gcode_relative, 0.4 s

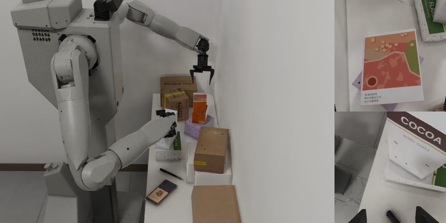R 327 2 217, -23 55 -80, 93 36 -3, 40. L 509 397 297, 0 -65 -76, -100 1 0, 89. Camera 505 -1542 1421, -8 82 -56, 100 10 0

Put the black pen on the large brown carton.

T1 G91 G1 X8.1 Y-11.2 Z-17.7 A-10.2 B-4.4 C12.8 S40.1
T2 G91 G1 X0.0 Y0.0 Z0.0 A0.0 B0.0 C0.0 S90.0
